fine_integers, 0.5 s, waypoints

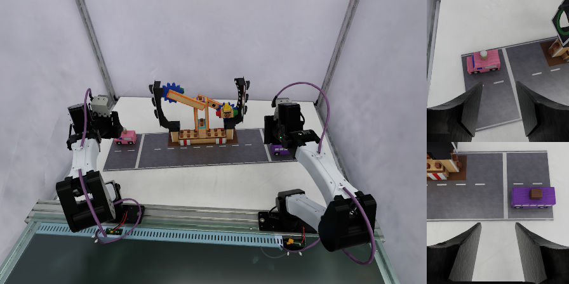R 253 -259 186, 86 9 -50, 11 -99 0, 48. L 275 355 184, 94 -9 -34, -9 -100 0, 48. Camera -459 -83 819, 72 5 -69, 6 -100 -1
25272,-25939,18581,-26686,-1433,-15433,4837,27454,35457,18410,25265,-1158,17710,4767

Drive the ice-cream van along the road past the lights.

25271,-25939,18594,-26674,-1430,-15450,4848,27752,35554,19208,25060,-1348,18067,4804
